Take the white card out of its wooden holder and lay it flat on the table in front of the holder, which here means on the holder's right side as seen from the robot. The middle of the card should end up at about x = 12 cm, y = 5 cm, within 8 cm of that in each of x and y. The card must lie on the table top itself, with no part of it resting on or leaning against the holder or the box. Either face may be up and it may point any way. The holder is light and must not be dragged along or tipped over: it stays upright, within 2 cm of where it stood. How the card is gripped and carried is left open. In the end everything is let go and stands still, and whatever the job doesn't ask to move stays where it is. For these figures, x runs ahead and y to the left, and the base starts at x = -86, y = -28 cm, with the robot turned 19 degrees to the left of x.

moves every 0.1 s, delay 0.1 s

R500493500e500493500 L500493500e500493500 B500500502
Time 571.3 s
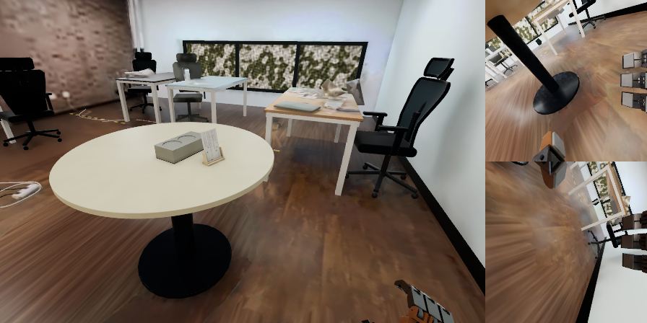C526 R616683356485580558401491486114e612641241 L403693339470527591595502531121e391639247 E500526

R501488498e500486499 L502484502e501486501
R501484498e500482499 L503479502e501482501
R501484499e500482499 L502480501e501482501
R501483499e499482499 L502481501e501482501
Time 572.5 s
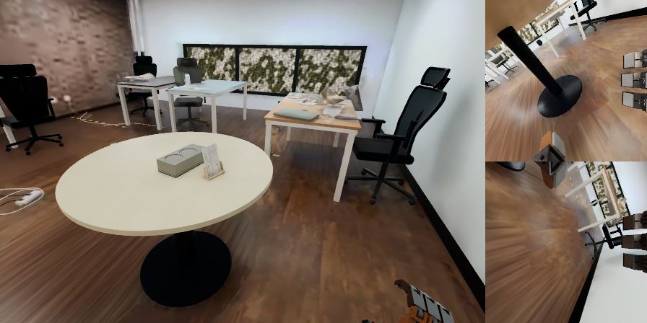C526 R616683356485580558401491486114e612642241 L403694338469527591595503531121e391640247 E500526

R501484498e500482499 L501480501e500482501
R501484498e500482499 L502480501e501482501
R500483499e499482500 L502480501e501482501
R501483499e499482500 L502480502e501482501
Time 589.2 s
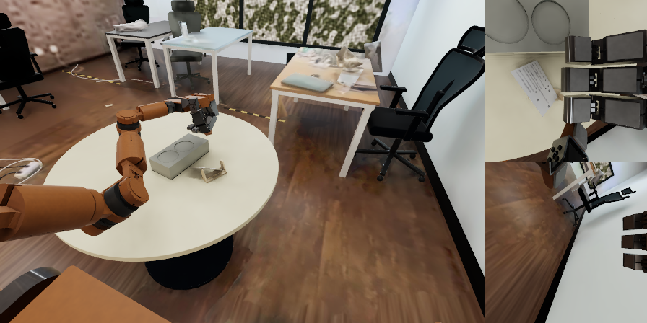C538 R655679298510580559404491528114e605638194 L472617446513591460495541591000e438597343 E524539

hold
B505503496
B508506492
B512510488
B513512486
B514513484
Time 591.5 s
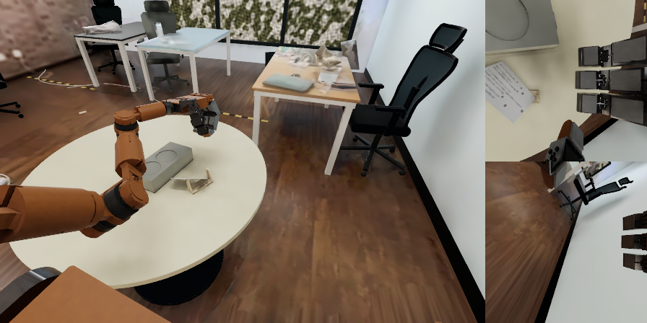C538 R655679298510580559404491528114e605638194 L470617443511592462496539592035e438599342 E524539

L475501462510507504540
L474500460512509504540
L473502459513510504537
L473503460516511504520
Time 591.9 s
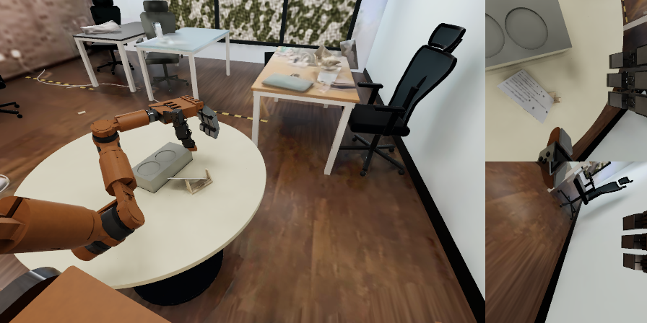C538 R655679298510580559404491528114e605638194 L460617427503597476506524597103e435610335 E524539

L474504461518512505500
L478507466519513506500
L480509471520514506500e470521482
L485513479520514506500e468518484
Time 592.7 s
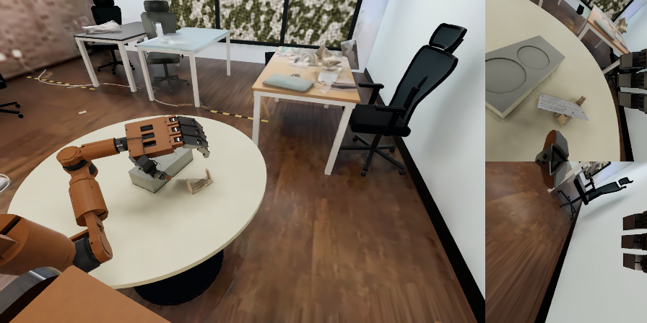C538 R655679298510580559404491528114e605638194 L445627408487592537544472585115e417624323 E524539

L500532504517513505500
L500526503512509504500
L500520502507506503500
L500510502503503501500
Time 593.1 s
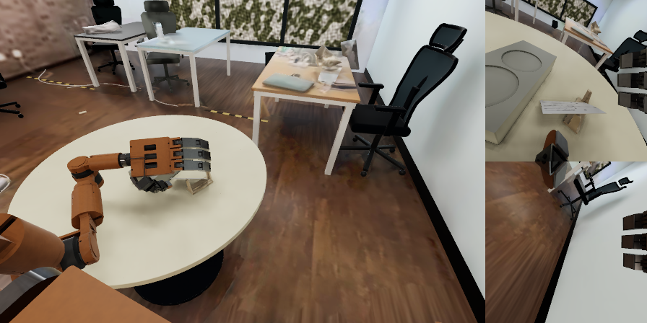C538 R655679298510580559404491528114e605638194 L445639409488581558559459569115e410624323 E524539

L500502500
hold
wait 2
L500503504
L499507509500501501500
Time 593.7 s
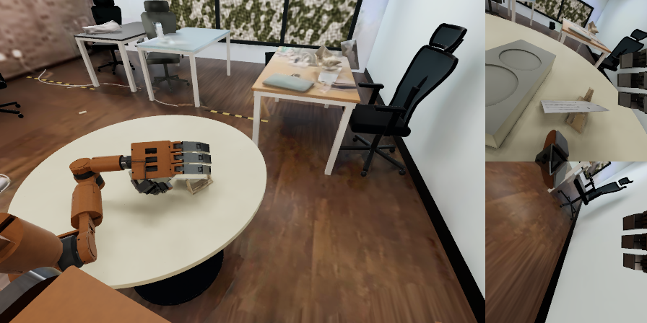C538 R655679298510580559404491528114e605638194 L445641410489580560561458567115e409623324 E524539

L499511512
L500512514499501501500
L501513515
L502512515499500502500
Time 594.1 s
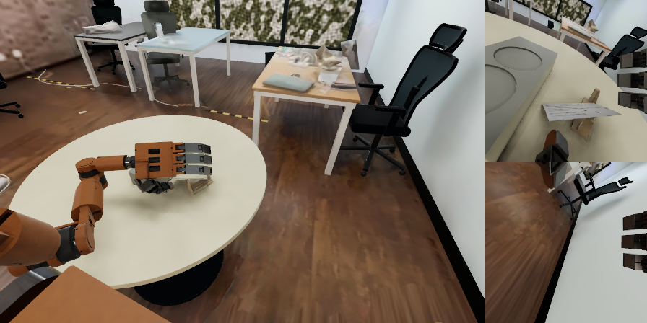C538 R655679298510580559404491528114e605638194 L445646415489580560562459566115e407620328 E524539

L502509510499500501472
L501506507500501500472
L500503503500501501474
L500500501500500501468
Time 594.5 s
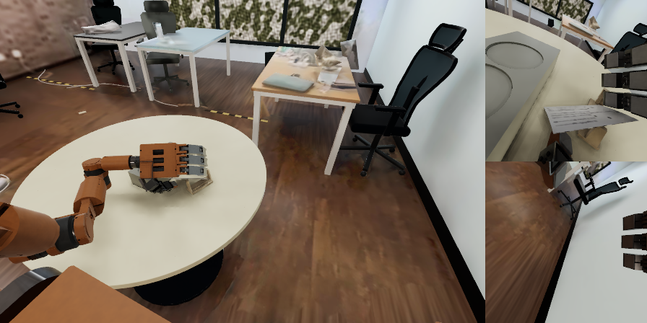C538 R655679298510580559404491528114e605638194 L445650419488580559563460566069e405616332 E524539

L500501499500501502486
L501502497501503503479
L500502497501503503489
L500503497500503503485
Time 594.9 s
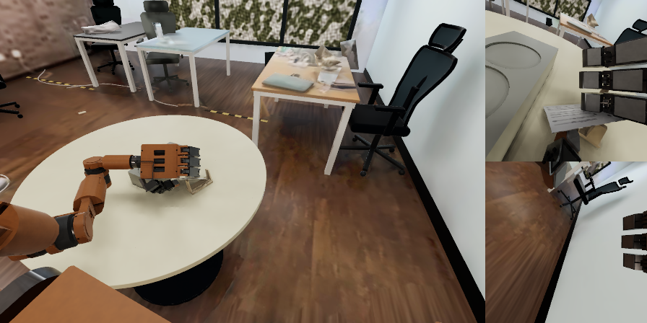C538 R655679298510580559404491528114e605638194 L446650418487579560566462565028e405616332 E524539

L500501498
hold
hold
hold
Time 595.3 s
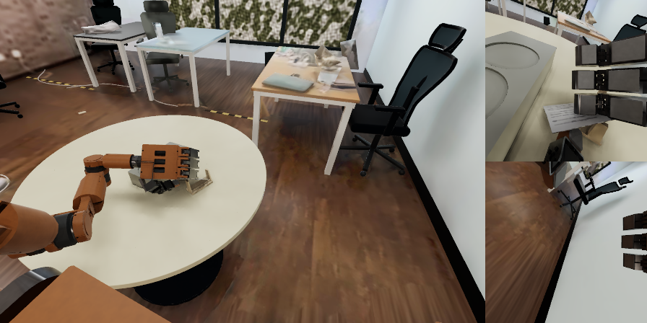C538 R655679298510580559404491528114e605638194 L446651418487579560568463563020e405615333 E524539

hold
L500500500500500500495
L501500500500500500495
L502499500500500500494
L503499500500500500493
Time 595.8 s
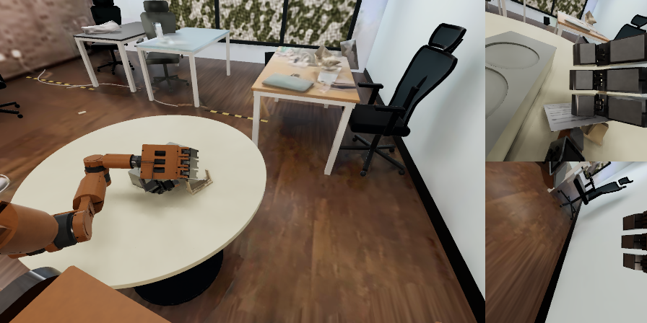C538 R655679298510580559404491528114e605638194 L446651418487579560568463563008e405615333 E524539

L503499500
L504500500500500500496
L502500500
L501499500
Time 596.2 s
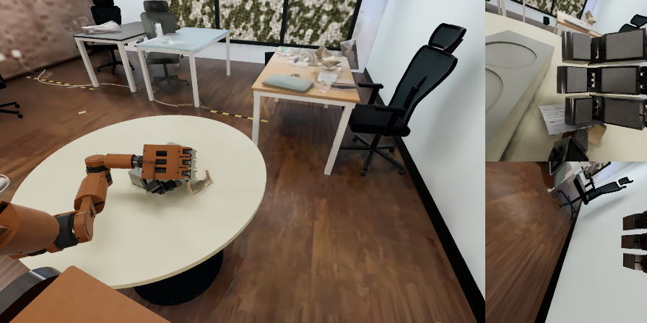C538 R655679298510580559404491528114e605638194 L447651417487579560569463563000e405615333 E524539

hold
L501499500500500500505
hold
hold
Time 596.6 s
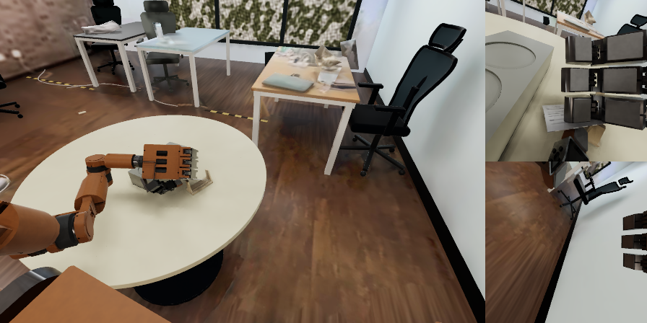C538 R655679298510580559404491528114e605638194 L447651417487579560569463563000e405615333 E524539

hold
hold
hold
L500496499500500500490
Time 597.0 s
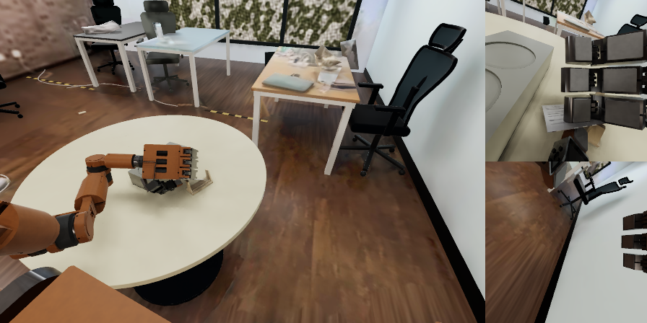C538 R655679298510580559404491528114e605638194 L447651417487579560569463563000e406616333 E524539

L499492499
L499483498
L499477498
L499471497
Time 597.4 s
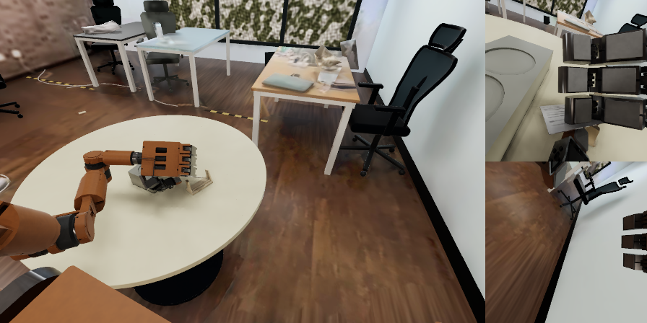C538 R655679298510580559404491528114e605638194 L447645417486579560569464563000e406616333 E524539

L499466496
L500471497
L500479498
L500488499
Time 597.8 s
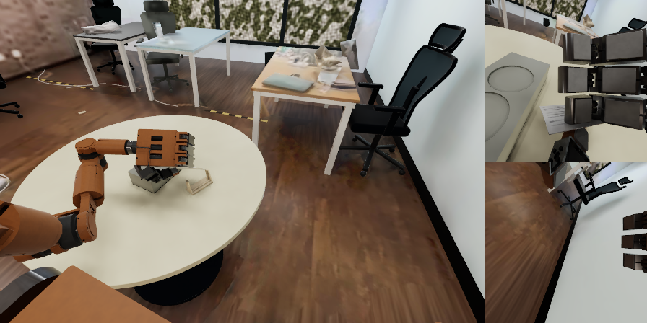C538 R655679298510580559404491528114e605638194 L447634415487579560569464563000e407616333 E524539

L500496500
hold
hold
L509498498500498500500
L518496497500497500500
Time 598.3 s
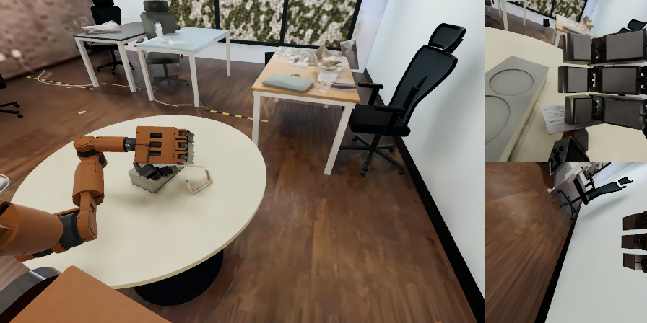C538 R655679298510580559404491528114e605638194 L447632415486579560568463563000e409616332 E524539

L531495494500494500500
L541494492499492501500
L544497491499490501500
L546500490499488501500
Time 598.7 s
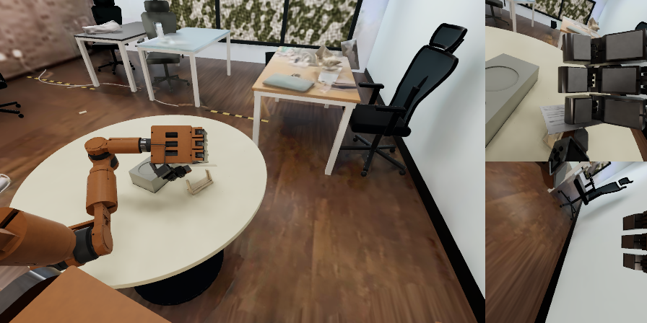C538 R655679298510580559404491528114e605638194 L464629412479579558561464571000e422622323 E524539

L546504490499487501500
L546507491499486501500
L542514492498484501500
L541520492498482501500
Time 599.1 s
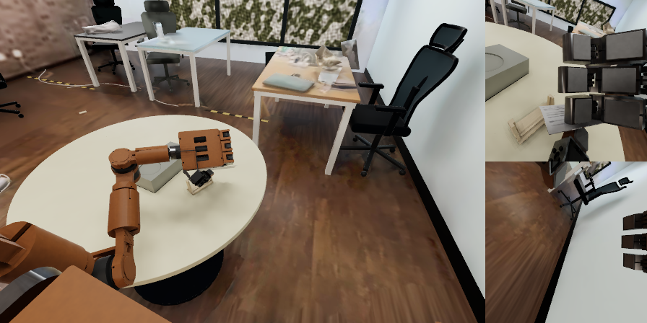C539 R655679298510580559404491528114e605638194 L480631409467579552547466581000e437626310 E524539

L534528493498483501500
L527533494498484501500
L517531496498488500500e501505470
L511529497498492500500e487510481
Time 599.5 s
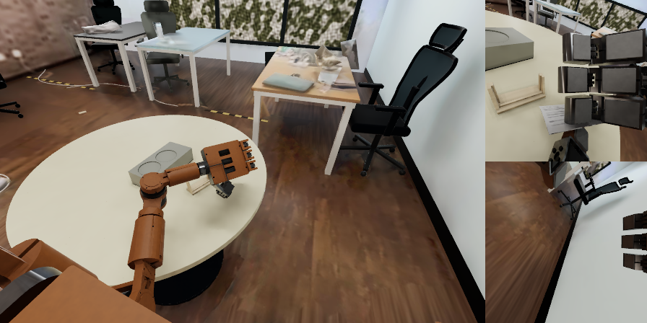C539 R655679298510580559404491528114e605638194 L493643407455579541527468591000e451627292 E524539

L504521499499495500500
L502514499
L501506500e489505499
Le489504501
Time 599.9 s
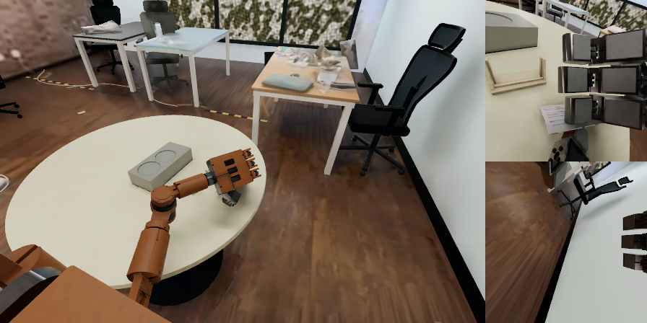C539 R655679298510580559404491528114e605638194 L495651407453580537521470593000e448629287 E524539

hold
hold
hold
L500500500500499500517
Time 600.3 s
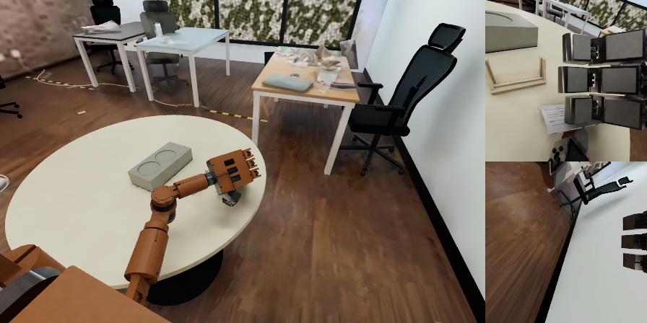C539 R655679298510580559404491528114e605638194 L495651407452580537521470593000e446630287 E524539

L500499501500499500517
L500500500500500501540e483506504
L500499499500500500538e478507504
L501500497499500500540
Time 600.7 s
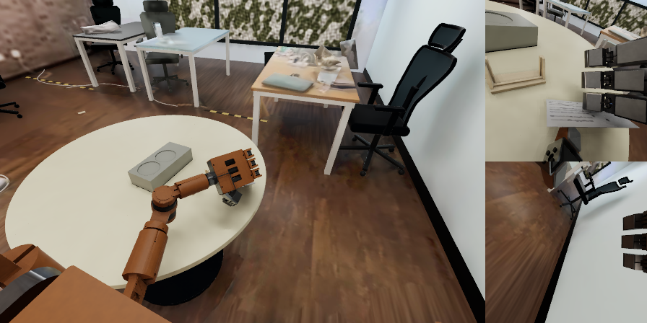C539 R655679298510580559404491528114e605638194 L495651407452580537521470593050e444631287 E524539

L504501494497499500540
L507502489495499498540
L510502485494500496522e484505498
L513499480493500496505e482506497
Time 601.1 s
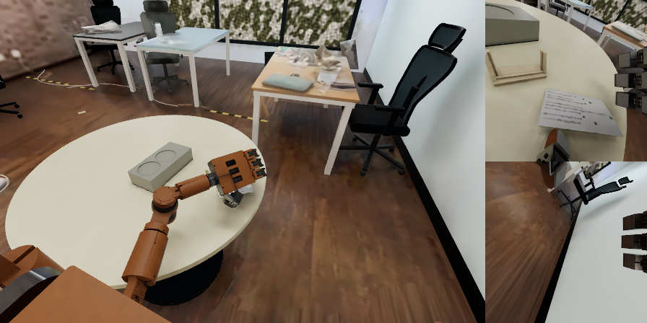C539 R655679298510580559404491528114e605638194 L497652403454583532519475595113e444631286 E524539

L513496477493500496500
L511485482494500496500
L509475486495500497500
L506468492e490501511
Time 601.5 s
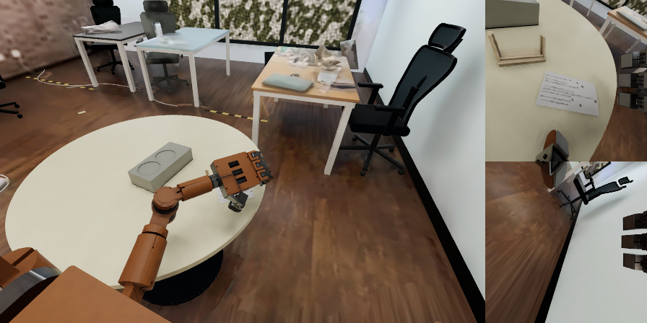C539 R655679298510580559404491528114e605638194 L502649395459589522518484597115e442632284 E524539

L503467496e485502516
L502473498
L503476498
L502487498
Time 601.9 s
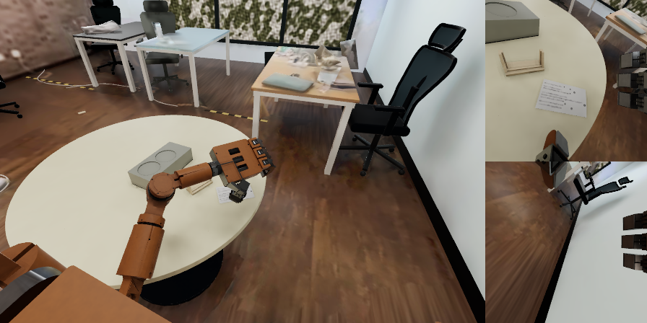C539 R655679298510580559404491528114e605638194 L503636394460589522517484597115e442631288 E524539

L502496499e488503506
L502499499e487503505
L502498499
L503499498
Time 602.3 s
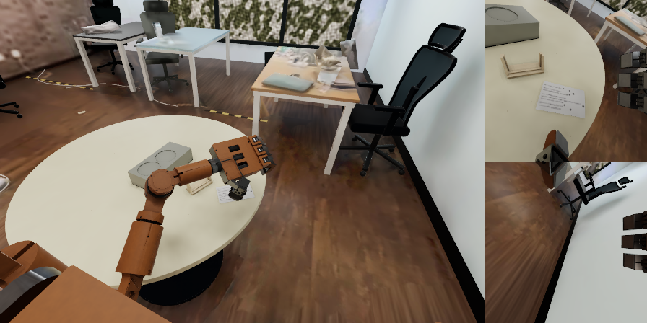C539 R655679298510580559404491528114e605638194 L502634394459589522517484597115e441631290 E524539

L503499498
hold
hold
hold
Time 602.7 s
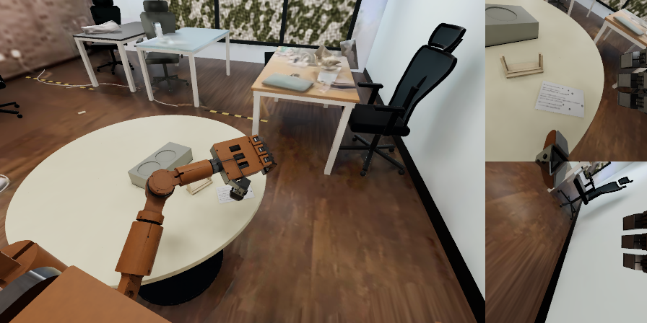C539 R655679298510580559404491528114e605638194 L503634394459589522518484597115e440632290 E524539

hold
hold
hold
hold
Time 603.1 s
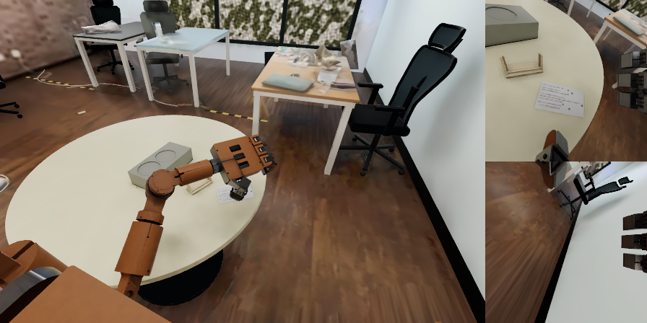C539 R655679298510580559404491528114e605638194 L503634394460589522518484597115e440632290 E524539

hold
hold
hold
hold
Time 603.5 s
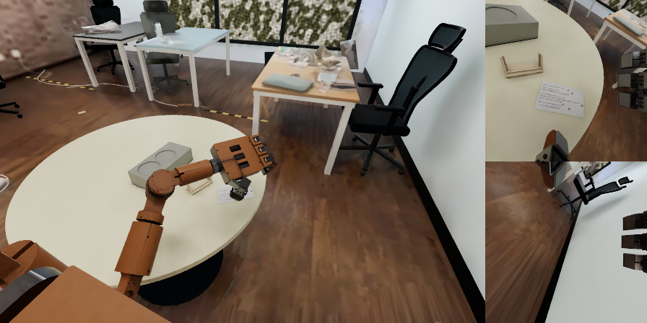C539 R655679298510580559404491528114e605638194 L503634394460589522518484597115e440632290 E524539

hold
hold
hold
hold
